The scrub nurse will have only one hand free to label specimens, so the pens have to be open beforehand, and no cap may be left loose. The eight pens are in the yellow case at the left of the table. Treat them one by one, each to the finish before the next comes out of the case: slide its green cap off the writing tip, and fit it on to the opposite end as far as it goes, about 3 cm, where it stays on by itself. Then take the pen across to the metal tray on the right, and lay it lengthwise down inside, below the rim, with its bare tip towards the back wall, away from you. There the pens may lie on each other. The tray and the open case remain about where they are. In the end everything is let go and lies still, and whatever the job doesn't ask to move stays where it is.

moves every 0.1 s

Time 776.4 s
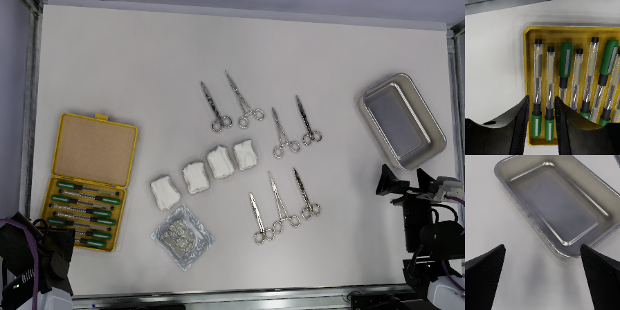C581 R627691264512524596599494489084 L428705224459591508516499599026

L502498504501504499500
L501498504501503499500
L500498503
L500498503
L499498502
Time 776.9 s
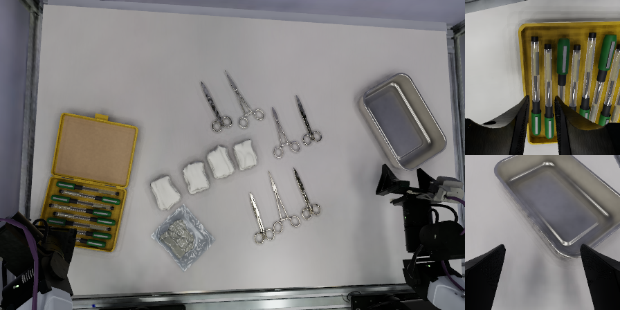C581 R627691264512524596599494489084 L429705224461591509520498598026

L498498502
L498498502
L498498502
L498498502
L498498502
L498498501
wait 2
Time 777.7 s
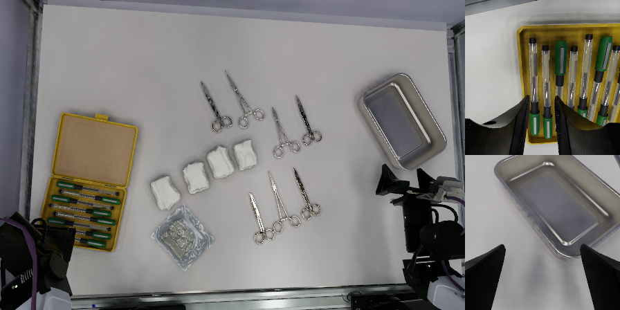C581 R627691264512524596599494489084 L429705225460591510520498598026

hold
hold
L502508497497500498483
L504515495495500496483
L504515495495500496488
L504514495495500496500
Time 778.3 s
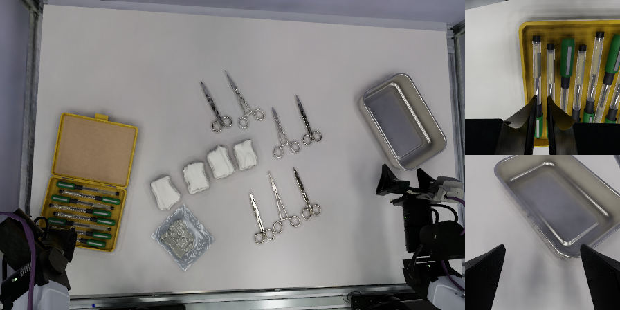C581 R627691264512524596599494489084 L429708224464593506520502598009

L504512495496500497500
L504512495496500497500
L504511495496500497500
L504510495496500497500
L504509495496500497500
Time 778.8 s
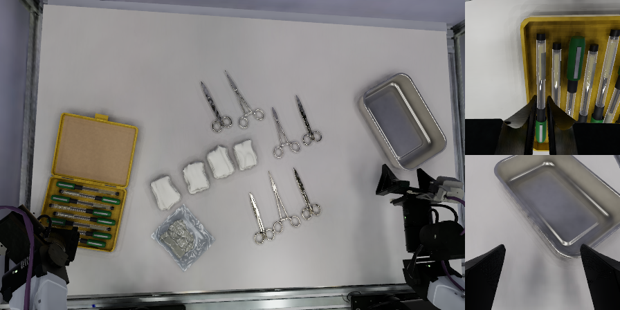C581 R627691264512524596599494489084 L431712222467594501520505598009

L504510495496500497500
L504508495497500498500
L503505497
L502503497
L502503497
L502503497
L502503497
L502503497
L502503497
L502503497
L502503497
L502503497
